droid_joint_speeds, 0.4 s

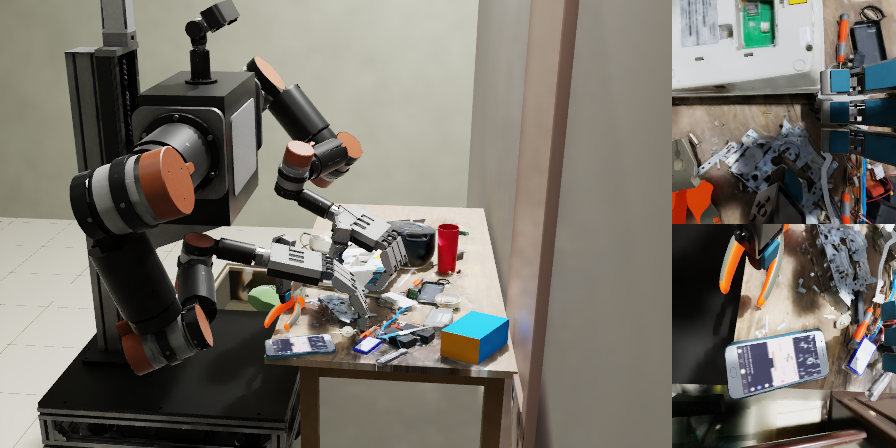R joints 109 -98 -13 94 -57 -100 -94, 237 -88 69, -15 6 -99, -89 43 16, 141, tips -102 -34 149, -162 -198 129, -135 -220 124, -105 -237 123. L joints -132 -104 -159 -93 -155 -98 88, 344 50 71, -24 10 -97, 95 22 -21, 37, tips -102 64 136, -98 114 134, -72 129 133, -42 140 125. Camera 477 -1714 864, -10 93 -34, 99 10 0

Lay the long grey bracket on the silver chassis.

[-0.10, -0.10, -0.07, -0.16, -0.07, -0.12, 0.07, 0.01, 0.000, 0.000, 0.000, 0.000, 0.000, 0.000, 0.000, 0.000, 0.000, 0.000, 0.000, 0.000, -0.01, 0.01, 0.01, -0.01, -0.04, 0.06, 0.07, 0.72, 0.000, 0.000, 0.000, 0.000, 0.000, 0.000, 0.000, 0.000, 0.000, 0.000, 0.000, 0.000]
